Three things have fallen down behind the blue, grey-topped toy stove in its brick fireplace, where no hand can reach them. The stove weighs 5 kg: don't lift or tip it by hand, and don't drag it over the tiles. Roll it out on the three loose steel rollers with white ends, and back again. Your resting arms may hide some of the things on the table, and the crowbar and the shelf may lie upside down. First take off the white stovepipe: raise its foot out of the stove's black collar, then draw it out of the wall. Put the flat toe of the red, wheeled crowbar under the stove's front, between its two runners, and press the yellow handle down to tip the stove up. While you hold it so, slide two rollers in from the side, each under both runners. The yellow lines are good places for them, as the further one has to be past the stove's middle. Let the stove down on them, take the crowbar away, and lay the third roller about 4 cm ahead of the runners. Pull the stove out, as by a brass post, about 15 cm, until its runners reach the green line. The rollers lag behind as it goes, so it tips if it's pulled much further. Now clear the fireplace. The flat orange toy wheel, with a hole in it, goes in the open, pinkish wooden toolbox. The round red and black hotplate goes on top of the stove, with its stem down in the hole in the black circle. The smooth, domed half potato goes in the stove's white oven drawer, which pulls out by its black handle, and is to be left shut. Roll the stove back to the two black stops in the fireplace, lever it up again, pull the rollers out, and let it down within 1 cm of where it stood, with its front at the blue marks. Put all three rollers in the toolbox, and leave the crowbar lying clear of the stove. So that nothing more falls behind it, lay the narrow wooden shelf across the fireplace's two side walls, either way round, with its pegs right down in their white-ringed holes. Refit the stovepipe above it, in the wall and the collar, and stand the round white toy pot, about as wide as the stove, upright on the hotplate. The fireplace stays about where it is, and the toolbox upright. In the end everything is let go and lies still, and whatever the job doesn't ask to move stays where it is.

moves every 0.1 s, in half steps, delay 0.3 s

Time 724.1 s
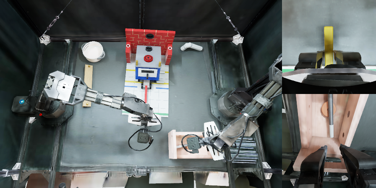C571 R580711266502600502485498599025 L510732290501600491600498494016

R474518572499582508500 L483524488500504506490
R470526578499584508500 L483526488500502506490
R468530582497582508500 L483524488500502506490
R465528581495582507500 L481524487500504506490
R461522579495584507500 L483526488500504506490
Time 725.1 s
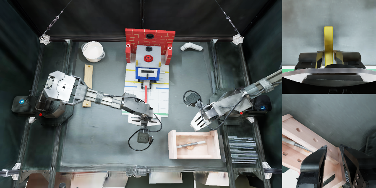C571 R572715292495600499585505553025 L510732290501600491600498494016

R448506579494584504500 L481524487500504506490
R448504579492582504500 L483526488500502506490
R443502582492582504500 L483524489500502506490
R442500585494582504500 L483526489500504506490
R439500587494584506500 L483524489500504506490
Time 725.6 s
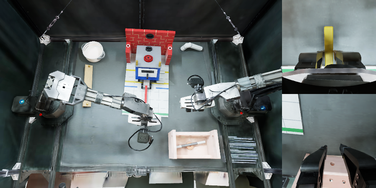C571 R564718307493600498599507492025 L510732290501600491600498494016

R439500587494582506500 L481526487500504506490
R440502589492582506500 L483524489500502506490
R437500592494582506500 L484522486500504506490
R438504595494582506500 L483524489500502506490
R438508595494582506500 L483524488500502506490
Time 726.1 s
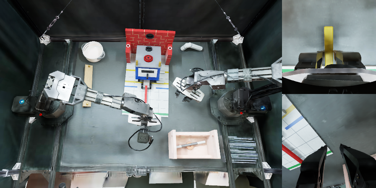C571 R553720323490599497575506434025 L510732290501600491600498494016

R440512597492580506500 L483524489500502506490
R443514588494572506500 L481524487500504506490
R450518580494566504500 L484522486500504506490
R461520560496550505500 L483526488500502506490
R470522547496540505500 L483524488500502506490
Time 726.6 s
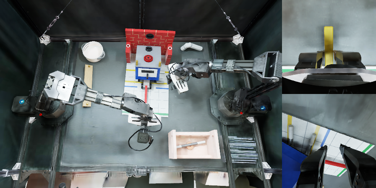C571 R541724340487599498523502403025 L510732290501600491600498494016

R482516532499526504500 L483522488500502506490
R489512524499516502500 L483522488500502506490
R493502519501508503500 L483526488500502506490
R496496518501506503500 L483524488500504506490
R496494518503506503500 L481526487502504507490
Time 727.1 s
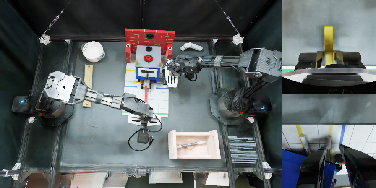C571 R537729346486599499497498400025 L510732290501600491600498494016

R496494518503506503500 L483526488500502506490
R496494516 L483524488500502506490
R499496515 L483522488500502506490
R499494515 L483522488500502506490
R502496513 L483524489500504506490
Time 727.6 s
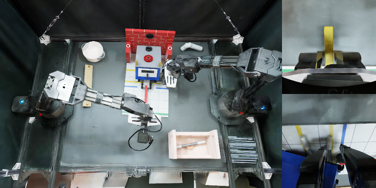C571 R536730347484599499495498400025 L510732290501600491600498494016

R499494515 L483524488500502506490
R501494515 L484522486500504506490
R501494515 L483524488500502506490
R500494513 L483524488500502506490
R500494513 L483524488500502506490
R499494515 L483526488500504506490
R499494515 L481524487500504506490
R501494515 L483524488500502506490
R500494513 L483524488500502506490
R499494510 L483524488500502506490
R499494510 L483524488500502506490
R499494510 L483524488500502506490
R499494510 L483522488500504506490
R498494512 L485518488
R499494510 L485518488500502506490
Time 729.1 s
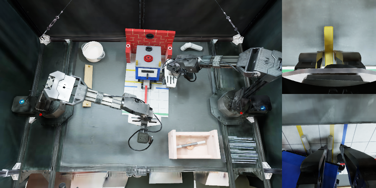C571 R536730347484599500494499400025 L510733290501600491600498494016

R499496508 L485518488500502506490
R499494510 L483518488
R497494508 L485518488
R497494508 L485518488
R497494508 L485518488
R497494508 L485516488
R499494510 L485516488
R497494508 L485518488
R497494508 L483518488
R497494508 L484518490
R497496508 L483516488
R497494509 L484518490
R498496506 L485518488
R498496506 L485516488
R498496506 L484518490
R498496506 L485516488
R498496506 L485516488
R496506505499500502507 L484518490
R492512506501500504507 L485518488
R489522507 L485516488
R492532504501500503500 L485516488
R497532501 L485518488
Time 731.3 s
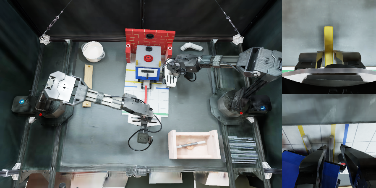C571 R535730348483599500494499400031 L509733290501600491600499493016

R503532499 L485516488
R503526497 L485518488
R506522496 L485516488
R505514493 L485516488
R505510493 L485516488
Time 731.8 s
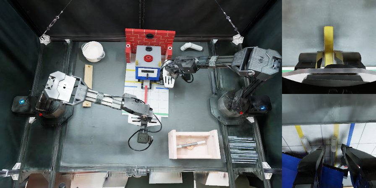C571 R533735349481598501493500400031 L509733290501600491600499493016

R506506496 L486514491
R506506496 L489512490
R506506496 L491510490
R506508494 L489512490
R506508494 L489512490
R508508494 L489512490
R508508496 L489512490
R506506496 L489512490
R506506496 L489512490
R505506493 L489512490
R504504495 L489512490
R505504498 L487512489
R504504495 L489512490
R505504498 L489512490
R505506498 L489512490
R506504496 L489512490
R504506495 L489514490
R503506497 L487512489
R503504497 L489512490
R503504497 L487512489
R503504497 L489512490
R503504497 L488512492
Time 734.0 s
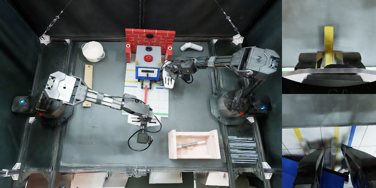C571 R534736349481598501493500400031 L509734290500600492600499493016

R503504497 L489514490
R503502497 L489512490
R503504497 L489512490
L489512490
L488512492
L489512490
R503502499498498499468 L489512490
R501504498498498499468 L489510490
R500504500500500500481 L489512490
R500504500500500500489 L488512492
R500504500500500500489 L489510490
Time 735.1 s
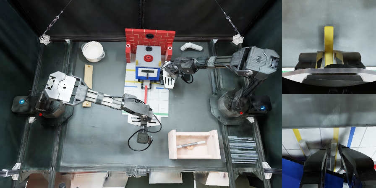C571 R534737349481598501494499400015 L509734290500600492600499493016

R502504501500500500489 L491508490
R502504501 L491510490
R500504500 L490510492
R502504501 L491510490
L491510490
R502504501 L491508490
R500504500 L491510490
R502504501 L491508490
R502504501 L491508490
L491508490
R503504499 L491508490
L491508490
R502504501 L491508490
R503504499 L493506491
L491508490
R510494501 L491508490
R522484504502502501490 L491508490
R548486502 L491508490
R570488502 L491506490
R580490501 L491508490
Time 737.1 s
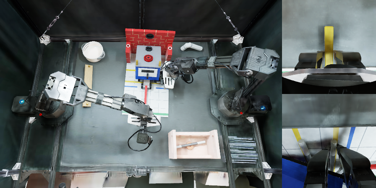C571 R535737348481598500495499400011 L509734290500600492600499493016

R582492502 L491508490
R580490501 L491508490
R583492500 L491510490
R581492499 L491508490
R581494499 L491508490
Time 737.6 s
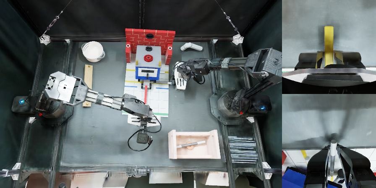C571 R552736347482598500495499400011 L509734290500600492600499493016

R575478499499502502490 L491508490
R570460500 L491508490
R545436488506476500490 L491506490
R523424476514448503490 L491508490
R498418459520428503490 L491508490
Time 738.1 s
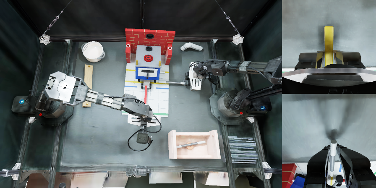C571 R569732346481598500495500400011 L509734290500600492600499493016

R479416452524422504490 L491508490
R465418443526420503490 L491508490
R461420442526420503490 L491508490
R462422435526420503490 L491508490
R460424435526420503490 L492506493
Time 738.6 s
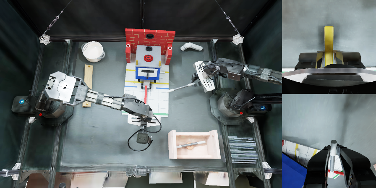C571 R571717337479598503543512411011 L509734290500600492600499493016

R462428429526420503490 L492506493
R461428426528420506490 L492506493
R463436421526420503490 L493506491
R463442419527420501490 L493506491
R465444415527420501490 L493504491
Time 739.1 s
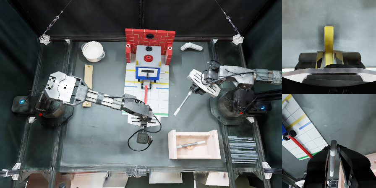C571 R565705323476597506584524450011 L509734290500600492600499493016

R466446411528420504490 L492506493
R468446406528420506490 L492506493
R469448402528420506490 L492506493
R471454398530422506490 L492506493
R473460397530422506490 L492506493
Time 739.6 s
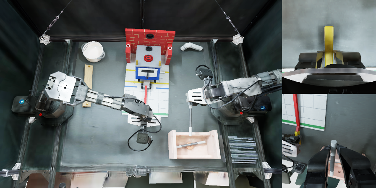C571 R560695305471595509595527514011 L509734290500600492600499493016

R475468393531422509490 L493506491
R475472391531422509490 L494506494
R478484394533424510490 L494506494
R477494398532426511490 L494504494
R480516420531432509490 L494504494
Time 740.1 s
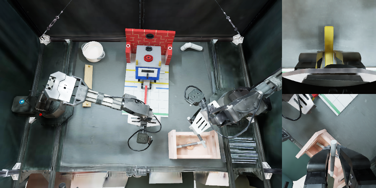C571 R555688281463593510562517576011 L509734290500600492600499493016

R483534441529436508490 L494504492
R486538467517462506490 L494504492
R492540487509484505490 L494506494
R493528495 L493504491
R495518496 L492504493
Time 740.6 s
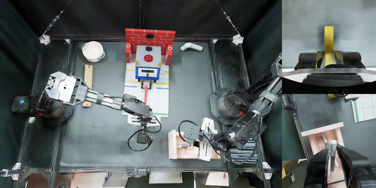C571 R553694266456589510518498598011 L509735290500600492600499493016

R496506494 L494504494
R496500494 L494504494
R495496496 L494506494
R495496496 L494506494
R495494496 L494504494
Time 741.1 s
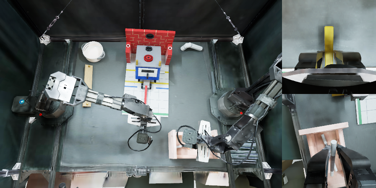C571 R552699266455589510515497599011 L509735290500600492600500493016

R495494496 L492504493
R495494496 L492504493
R497496497 L494504494
R495494496 L494506494
R495494496 L492504493
R495494496 L494504494
R495494496 L494504494
R495494496 L494504492
R495494496 L494504494
R495494496 L494506494
R496492494 L493504491
R495494496 L494504494
R494506492497502503490 L494504494
R495520490494504504490 L494502492
R493536489494502504490 L494504494
R493550489494502504490 L494502494
R494556494496502501490 L494504494
R492558497497502497490 L494504494
R490554499495500479490 L494504494
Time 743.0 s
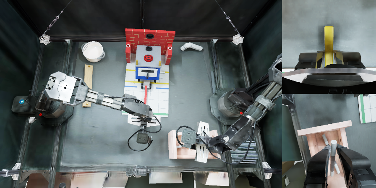C571 R552705265454589509518500598011 L509735290500600492600500493016

R484550496490500462490 L494504494
R482540498488502462490 L494504494
R481528493488504468490 L494504494
R486516491492504480490 L494504492
R487504489493504489490 L494504494
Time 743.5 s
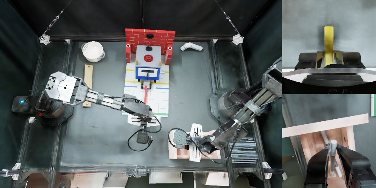C571 R552718265473596505516499599011 L509735290500600492600500493016

R486496491495502496490 L494504494
R486492491 L494504494
R486488493 L493504491
R485488495 L492504493
R485488495 L494504494
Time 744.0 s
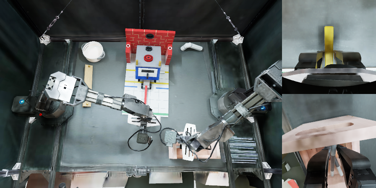C571 R552722265484599503517500599011 L509735290500600492600500493016

R485488495 L494504494
R485488495 L494504494
R485488495 L494504492
R485488495 L493504491
R485488495 L494504494
R485486495 L492504493
R485488495 L494504494
R485488495 L494504494
R486488493496502505515 L494504494
R485488495496502505515 L494504494
R485488495498502506512 L494506494
R487488495 L494504494
R487488495 L494504494
R489488496 L494506494
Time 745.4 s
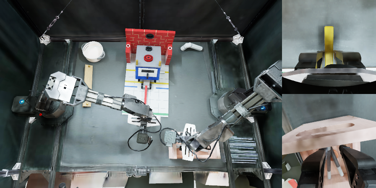C571 R552723265484599502517500599024 L509735290500600492600500493016

R487488493 L494504494
R487488495 L494504494
R489488494 L492504493
R493472491 L496504494
R497452490496500505500 L494504494
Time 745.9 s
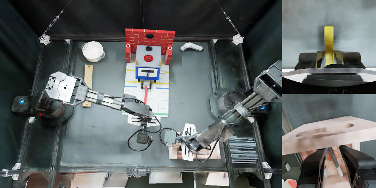C571 R552723265484599503517500599024 L509735290500600492600500493016

R502424488494500506500 L494504494
R507406486494500506500 L492506493
R509398486496498505500 L492504493
R508398488496498505500 L493504491
R504422512489524507500 L494504494
R500450536481550510500 L494504494
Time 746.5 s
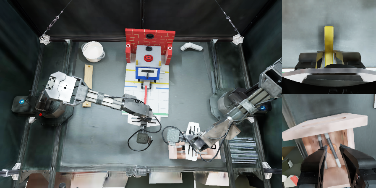C571 R554713265484599502518501598024 L509735290500600492600500493016

R493478561475568510500 L494504494
R489498577471574509500 L494504492
R487506584468576506500 L496504494
R487512584468576506500 L496504494
R486514586469576504500 L494504494
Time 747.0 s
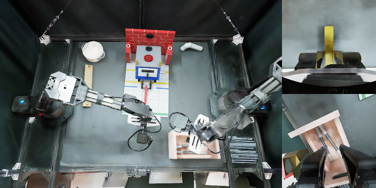C571 R556702273479598496550514586024 L509735290500600492600500493016

R485516584469576504500 L496502492
R484518586468576501500 L496502494
R482518585468576501500 L494504494
R481520589468578501500 L496504494
R481522589470578500500 L496502492
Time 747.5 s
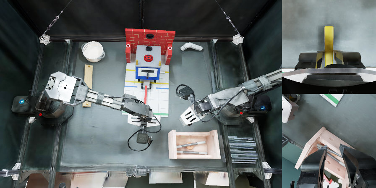C571 R554706290474596488585529545024 L509735290500600492600500493016

R480524593470578500500 L496502492
R481526593471578498500 L496502494
R479528599470578500500 L494502494
R478528598471578503500 L494504494
R475526604471578504500 L496500492
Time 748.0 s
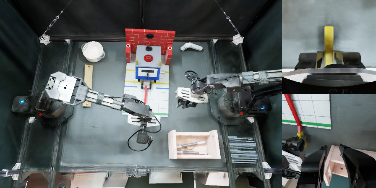C571 R551711309465593484593532484024 L509735290500600492600500493016

R476526608473578505500 L496502494
R473526616473578510500 L494504494
R470524619474578514500 L496502494
R469526621475574517500 L494504494
R470528619474570518500 L494504494
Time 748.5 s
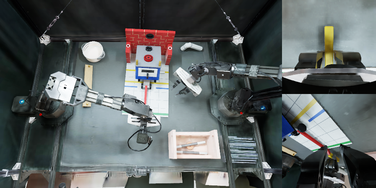C571 R546717330455588488566525429024 L509735290500600492600500493016

R472526609474562518500 L496502492
R471522600476556519500 L496502494
R474518578479546518500 L494504494
R475516563481540517500 L496502494
R480512544483530513500 L496500494
